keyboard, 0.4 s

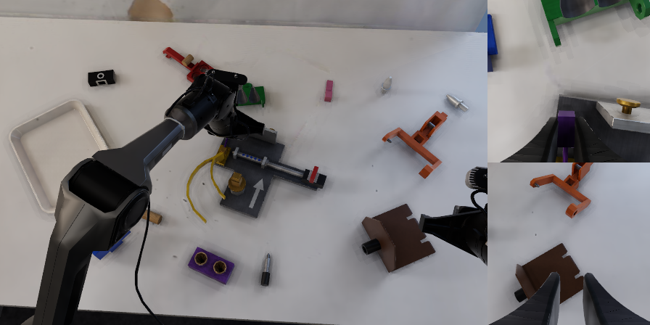R 316 626 208, 12 80 59, 98 -1 -18, 17. L -48 835 472, 7 97 25, 97 -1 -24, 12. Camera 873, -2 90 43, 100 2 0

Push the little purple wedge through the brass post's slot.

R> x1 L> d1 f1 s5 k1 e3 x4
